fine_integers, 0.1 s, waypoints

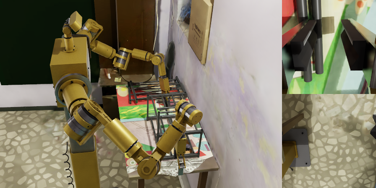R 441 -464 268, 3 2 -100, -2 -100 -2, 91. L 568 345 32, 14 -30 -94, 24 -91 32, 27. Camera 122 -1490 1426, 11 82 -56, 99 -13 0
44087,-46363,26824,-31210,313,-418,9100,56808,34484,3217,27925,3783,1384,2741

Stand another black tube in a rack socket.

44072,-46396,26807,-31215,319,-412,9100,56564,35102,3128,27995,3747,1358,2852
